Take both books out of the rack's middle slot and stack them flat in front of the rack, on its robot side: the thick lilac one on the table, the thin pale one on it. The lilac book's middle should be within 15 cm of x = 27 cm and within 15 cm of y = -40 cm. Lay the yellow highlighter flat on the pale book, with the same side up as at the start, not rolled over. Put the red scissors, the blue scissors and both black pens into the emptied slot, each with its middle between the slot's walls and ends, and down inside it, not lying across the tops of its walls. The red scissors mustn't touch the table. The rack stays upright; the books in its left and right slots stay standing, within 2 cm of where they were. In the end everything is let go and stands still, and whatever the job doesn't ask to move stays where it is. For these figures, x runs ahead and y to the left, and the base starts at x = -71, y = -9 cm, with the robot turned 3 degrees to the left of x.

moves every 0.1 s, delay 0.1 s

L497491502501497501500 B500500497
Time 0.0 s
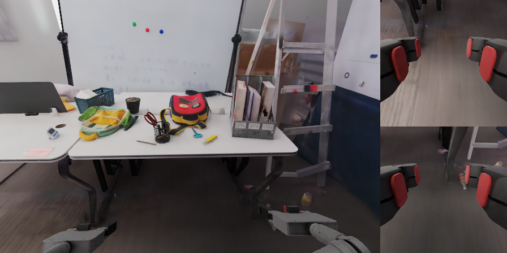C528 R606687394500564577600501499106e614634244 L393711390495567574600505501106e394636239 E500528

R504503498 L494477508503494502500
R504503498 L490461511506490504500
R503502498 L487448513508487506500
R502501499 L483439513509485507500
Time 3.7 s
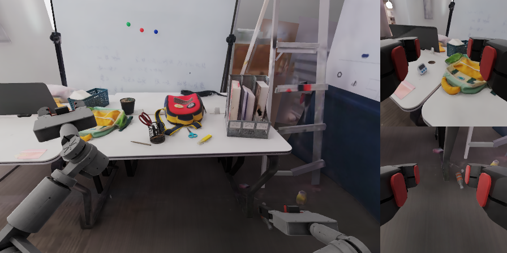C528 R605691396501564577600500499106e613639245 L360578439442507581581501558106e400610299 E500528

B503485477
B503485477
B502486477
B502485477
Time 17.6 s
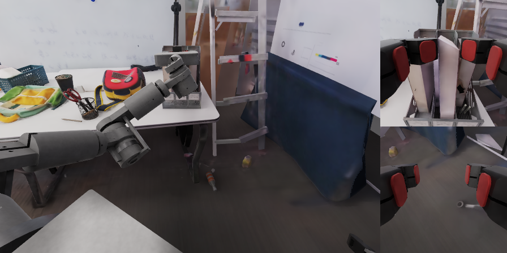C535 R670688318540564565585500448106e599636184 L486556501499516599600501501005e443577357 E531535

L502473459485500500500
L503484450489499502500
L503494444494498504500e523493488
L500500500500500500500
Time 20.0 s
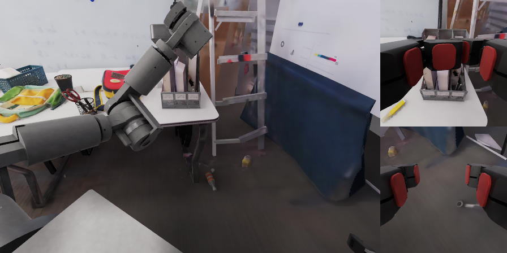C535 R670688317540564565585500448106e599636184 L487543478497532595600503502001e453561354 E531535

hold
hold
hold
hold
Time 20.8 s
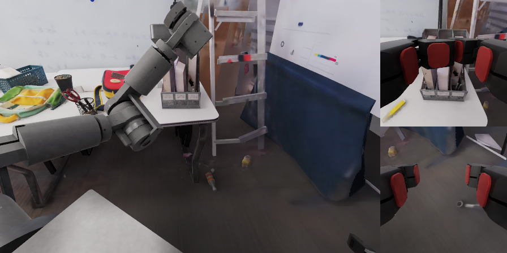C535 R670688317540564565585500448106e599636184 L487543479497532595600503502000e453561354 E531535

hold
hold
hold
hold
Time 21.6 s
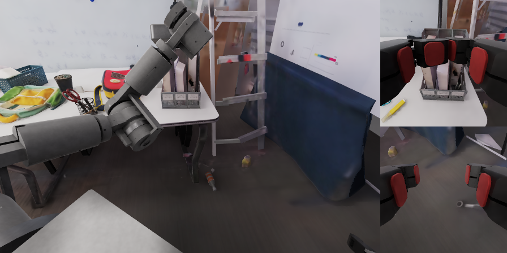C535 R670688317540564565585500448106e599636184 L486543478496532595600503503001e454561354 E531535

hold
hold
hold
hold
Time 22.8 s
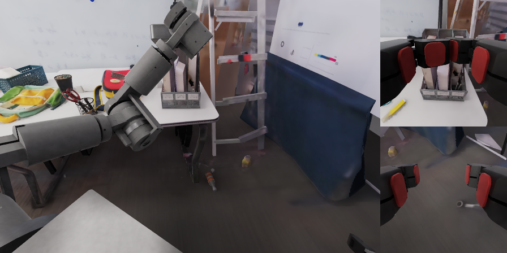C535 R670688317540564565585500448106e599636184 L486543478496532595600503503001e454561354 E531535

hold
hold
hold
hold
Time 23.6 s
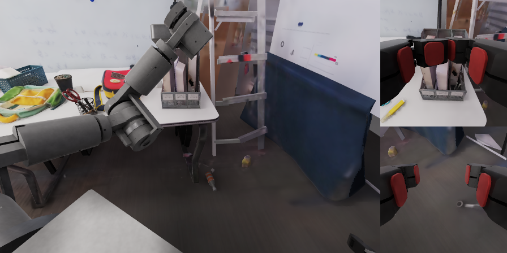C535 R670688317540564565585500448106e599636184 L487543478497532595600503503001e454561354 E531535

hold
hold
hold
hold
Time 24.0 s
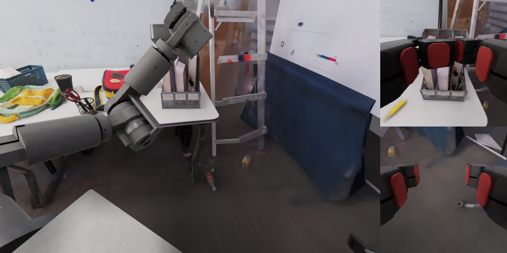C535 R670688317540564565585500448106e599636184 L487543479497532595600503502000e453561354 E531535

hold
hold
hold
hold
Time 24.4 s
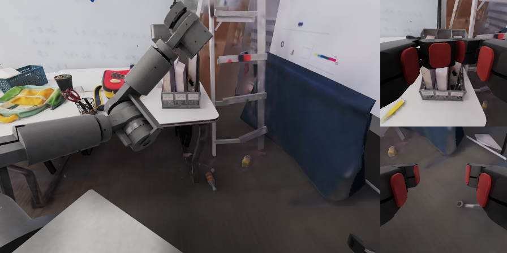C535 R670688317540564565585500448106e599636184 L487543478497532595600503502001e454561354 E531535

hold
hold
hold
hold
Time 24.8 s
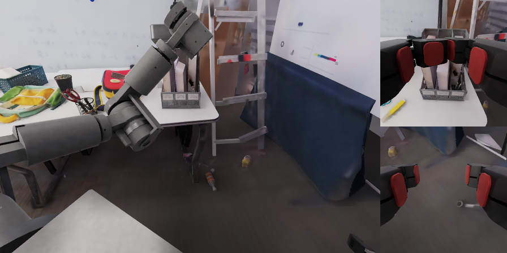C535 R670688317540564565585500448106e599636184 L486543478496532595600503503001e454561354 E531535

hold
hold
hold
hold
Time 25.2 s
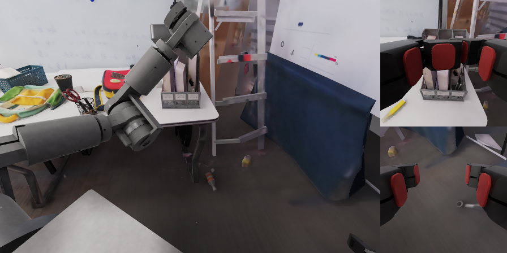C535 R670688317540564565585500448106e599636184 L487543478497532595600503502001e453562354 E531535

hold
L500509499502501500514
L500517498503501500510
L497533495505501499529
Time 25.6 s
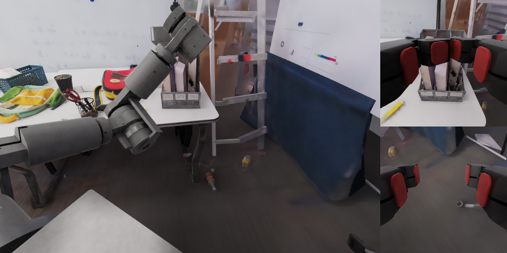C535 R670688317540564565585500448106e599636184 L487545478498531595600503501013e452567354 E531535

L496545494508502499515
L498549492509503499534
L496556492508503500540
L496555493508503500526
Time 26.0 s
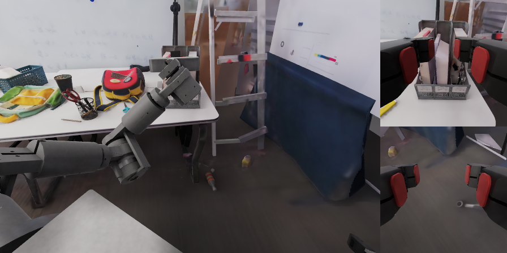C535 R670688317540564565585500448106e599636184 L486564475501520598600501499048e443593350 E531535

L497553493508503500539
L497540494506502500515
L497525496505501500519
L499512498e492513489
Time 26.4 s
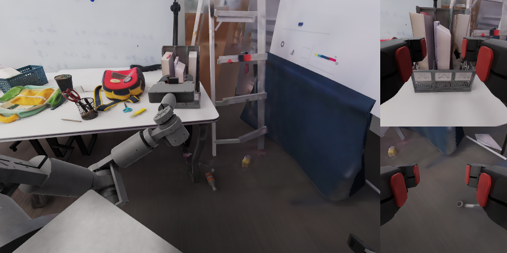C535 R670688317540564565585500448106e599636184 L485583473505510599600501495081e430613341 E531535

L500504499500501500514e500505494
hold
hold
L500500500500500500510
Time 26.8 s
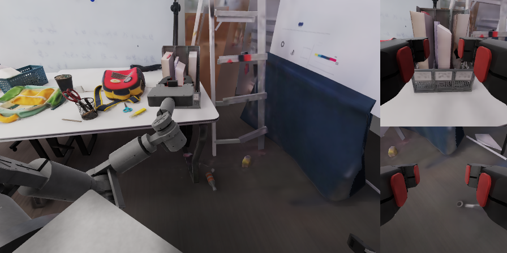C535 R670688317540564565585500448106e599636184 L484584472506508600600501494081e428616339 E531535

L500500500500500500506
hold
L500500500500500500512
L500500500500500500507
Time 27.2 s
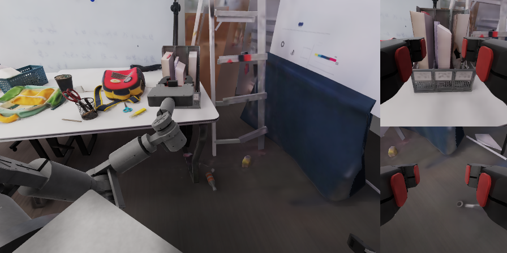C535 R670688317540564565585500448106e599636184 L484584472506508600600501494090e428616339 E531535

hold
L500500500500500500510
L500500500500500500509
hold
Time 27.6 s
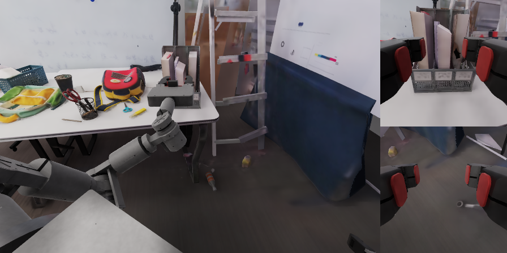C535 R670688317540564565585500448106e599636184 L484584472506508600600501494084e428616339 E531535

L500500500500500500509
L500500500500500500511
hold
L500499500500500500507
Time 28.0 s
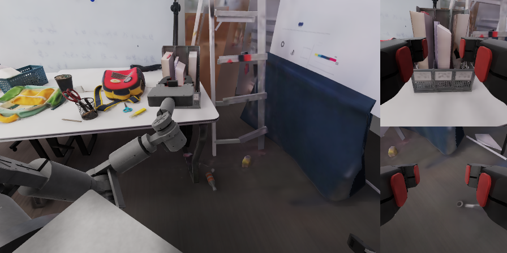C535 R670688317540564565585500448106e599636184 L484584472506508600600501494079e428616339 E531535

L500500500500500500511
hold
L500500500500499500505
L500499500500500500514
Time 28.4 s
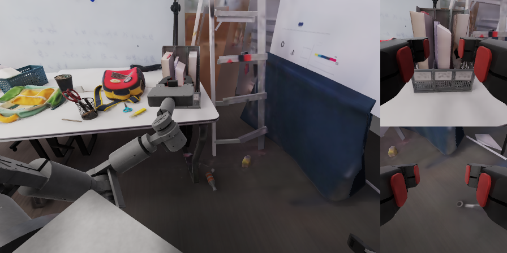C535 R670688317540564565585500448106e599636184 L485584472506508600600501494082e428616339 E531535

hold
hold
L500500500500499500509
L500500500500499500505
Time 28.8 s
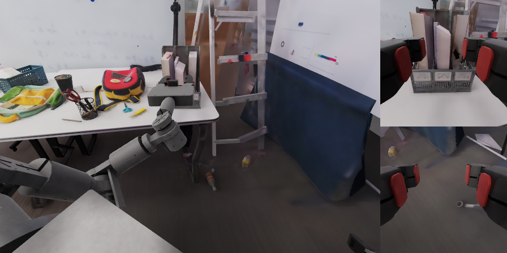C535 R670688317540564565585500448106e599636184 L485584472506508600600501494090e428616339 E531535

hold
L500499500500500500511
L499500500500500500507
hold
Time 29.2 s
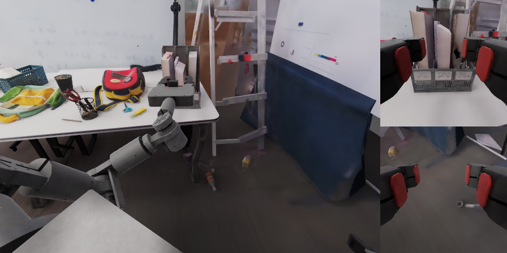C535 R670688317540564565585500448106e599636184 L485584472505508600600501494083e428616339 E531535

L500500500500500500509
L500500500500500500510
hold
L500500500500500500508
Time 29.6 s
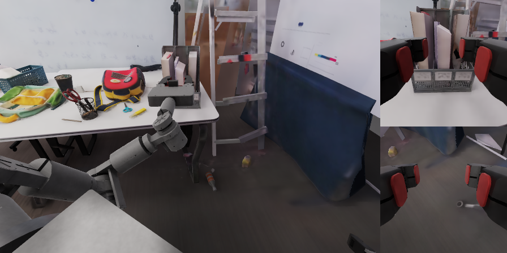C535 R670688317540564565585500448106e599636184 L485584472505508600600501494079e428616339 E531535

L500500500500500500511
hold
L500499500500500500507
L500499500500500500511
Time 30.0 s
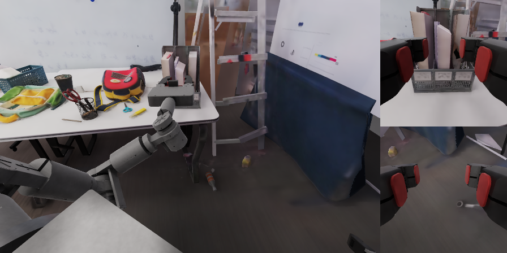C535 R670688317540564565585500448106e599636184 L484584472505508600600501495084e428616339 E531535

hold
L500500500500500500505
L500500500500500500512
hold
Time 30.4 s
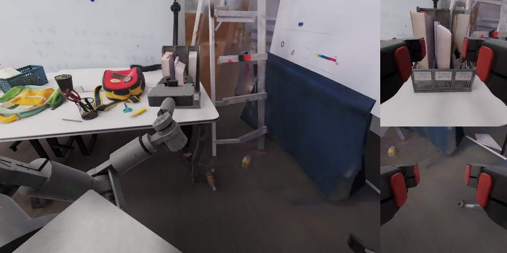C535 R670688317540564565585500448106e599636184 L484584472505508600600501495088e428616339 E531535

L500500500500500500505
L500500500500500500513
hold
hold
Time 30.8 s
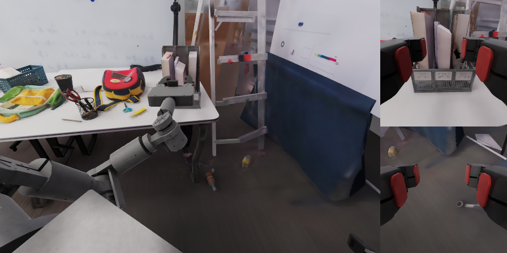C535 R670688317540564565585500448106e599636184 L484584472505508600600501495079e428616339 E531535

L500501500500500500511
L500500500500500500505
hold
L500500500500500500511
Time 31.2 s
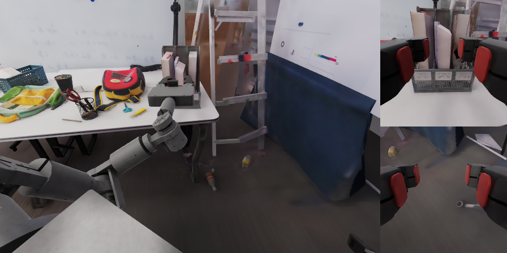C535 R670688317540564565585500448106e599636184 L484584472505508600600501495081e428616339 E531535

L500500500500500500507
hold
L500500500500500500511
L500500500500500500509
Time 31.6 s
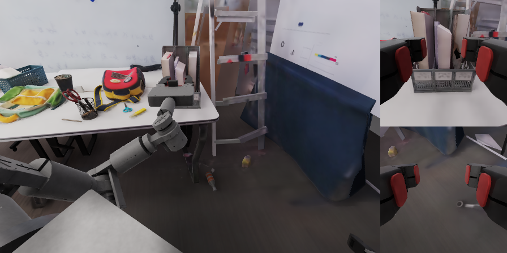C535 R670688317540564565585500448106e599636184 L484584472505508600600501495089e428616339 E531535

hold
L500500500500500500507
L500500500500500500510
hold
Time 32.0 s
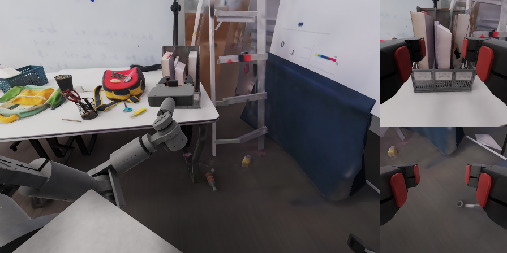C535 R670688317540564565585500448106e599636184 L484584472505508600600501495087e428616339 E531535

L500500500500500500506
L500500500500500500513
hold
L500500500500500500505
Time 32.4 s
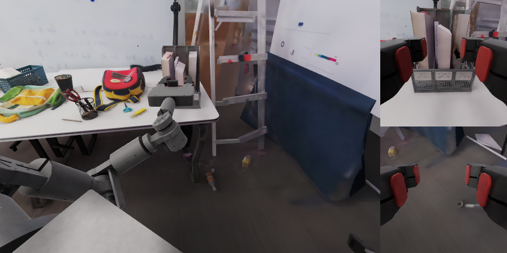C535 R670688317540564565585500448106e599636184 L484584472505508600600501495078e428616339 E531535

L500500500500500500516
hold
hold
L500500500500500500508
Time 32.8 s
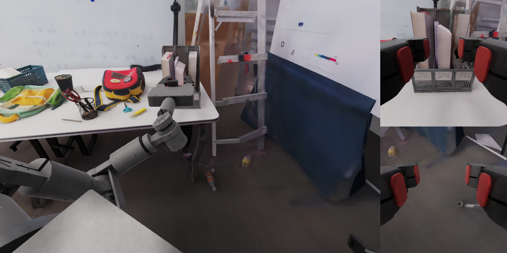C535 R670688317540564565585500448106e599636184 L484584472505508600600501495082e428616339 E531535

hold
hold
L500500500500500500510
L500500500500500500508
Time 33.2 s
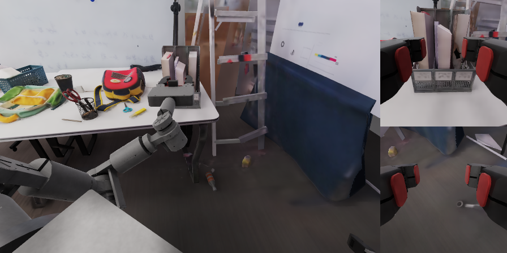C535 R670688317540564565585500448106e599636184 L484584472505508600600501495090e428616339 E531535

hold
L500499500500500500510
L500499500500500500509
hold
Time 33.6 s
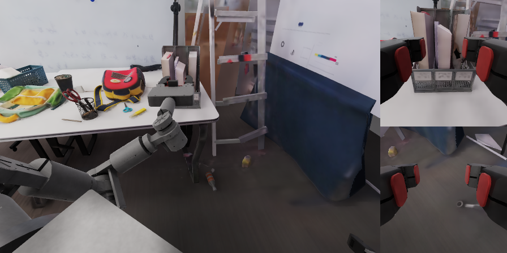C535 R670688317540564565585500448106e599636184 L484584472505508600600501495086e428616339 E531535

L500500500500500500506
L500500500500500500512
hold
L500500500500500500505
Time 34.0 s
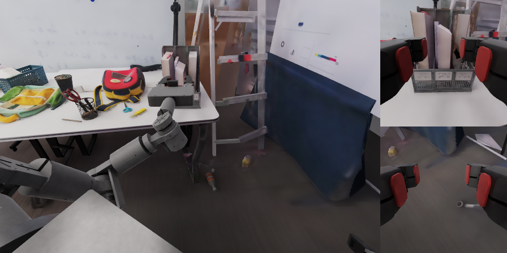C535 R670688317540564565585500448106e599636184 L484584472505508600600501495078e428616339 E531535

L500503509500500500509
L501506517501500500493
L502508523501500500496
L501508527500500500508
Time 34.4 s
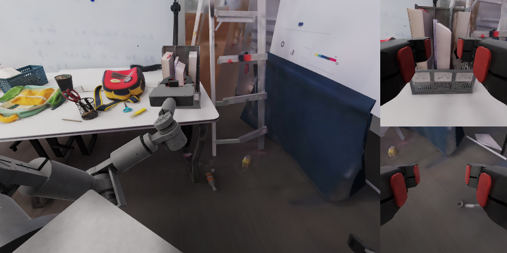C535 R670688317540564565585500448106e599636184 L485586477506508600600501494069e428615340 E531535

L501506524500501500513
L501504520
L501503520500500500512
L502501520
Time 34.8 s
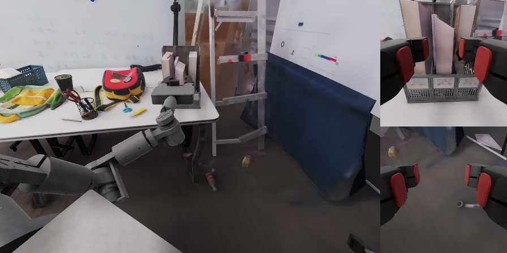C535 R670688317540564565585500448106e599636184 L485589487506507600600501494075e427611343 E531535

L502501518
L502500516500500500508
L500500509500500500460
L500499502500500500460
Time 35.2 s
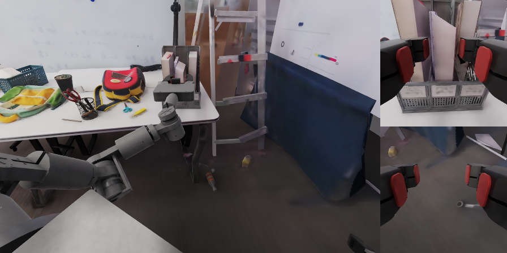C535 R670688317540564565585500448106e599636184 L486590494506508600600502494057e428608346 E531535

L500500502500500500474
L500499503500500500491
L501499505500500499492
L501500507500500499493
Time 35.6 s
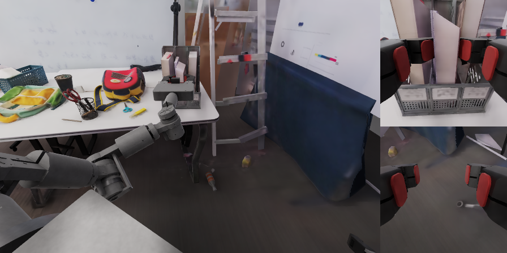C535 R670688317540564565585500448106e599636184 L485590495506508600600502494021e429607347 E531535

L501498507500500500495
L501496506
L501495507
L500493507
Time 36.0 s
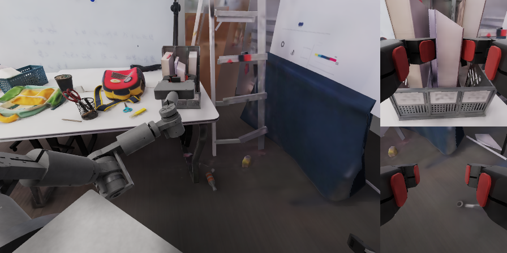C535 R670688317540564565585500448106e599636184 L486590498506508599600501494012e430605348 E531535

L501491507500499500497
L502488507500498500497
L503484509500497500497
L503482511500496500497
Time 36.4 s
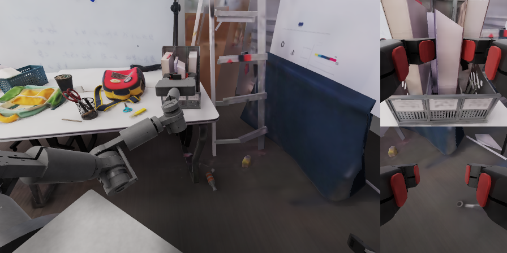C535 R670688317540564565585500448106e599636184 L486587502503510599600501497010e433600350 E531535

L503482509500496500497
L502485507500497499497
L501491504
L501495501
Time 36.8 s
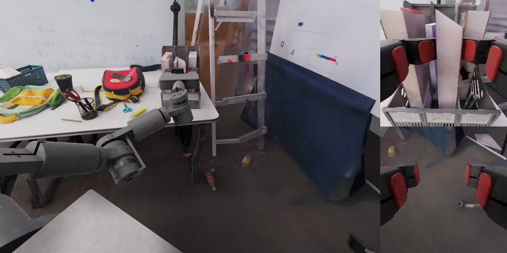C535 R670688317540564565585500448106e599636184 L487582505498510599600502502008e439593352 E531535

L501498500
L500498500
L500498500
L500498500
hold
L500491500
L499484499499501500497
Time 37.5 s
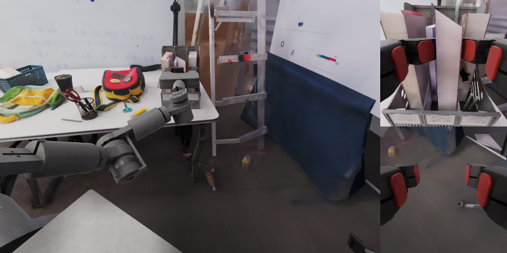C535 R670688317540564565585500448106e599636184 L486581505498510599600502502008e440592353 E531535

L498476499
L498471500499502500497
L498468500497502501497
L498466500496501501497
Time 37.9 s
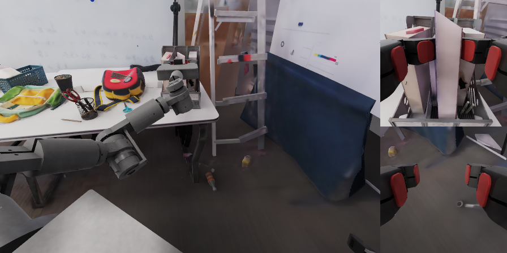C535 R670688317540564565585500448106e599636184 L486571505500512599600501500008e440587354 E531535

L500465494495500501497
L501465489493499501497
L502470479491499501497
L502473470490499501497
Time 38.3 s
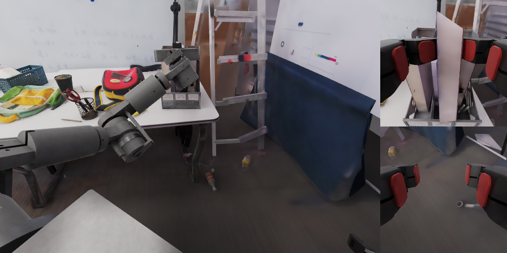C535 R670688317540564565585500447106e599636184 L485557502499521598600501501008e445574357 E531535

L504481463491499502497
L507486459493500502497
L508494455496500504497
L511499452498500505497
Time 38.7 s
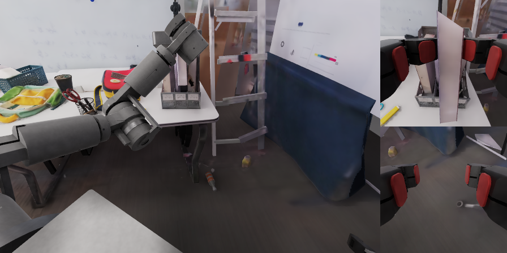C535 R670688317540564565585500448106e599636184 L487549486497533595600502503008e452563355 E531535

L510502453499501505497
L509503453498501505497
L505515458500505511497
L502526463503509517497
